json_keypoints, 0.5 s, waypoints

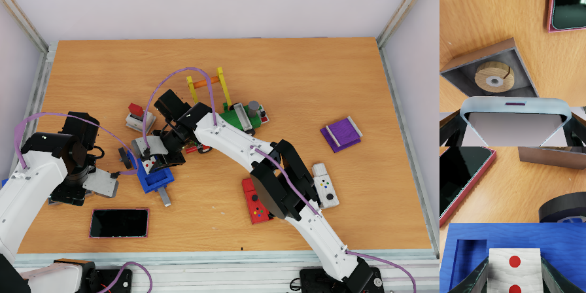R 299 178 57, -33 68 -66, 89 45 1, 36. L 229 346 111, 3 36 -93, -99 12 1, 75. Camera 0 -3 863, 40 -1 -92, -1 -100 1
{"right": {"points": [338.5, 96.8, 135.7, 273.6, 165.6, 56.7, 323.5, 190.7, 57.4]}, "left": {"points": [224.5, 302.7, 223.1, 181.3, 351.6, 111.7, 275.9, 340.0, 110.7]}}

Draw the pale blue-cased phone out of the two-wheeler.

{"right": {"points": [343.0, 86.9, 137.5, 285.6, 156.8, 55.4, 326.9, 175.7, 55.2]}, "left": {"points": [324.6, 334.3, 203.6, 281.0, 369.5, 89.5, 364.6, 379.2, 91.6]}}
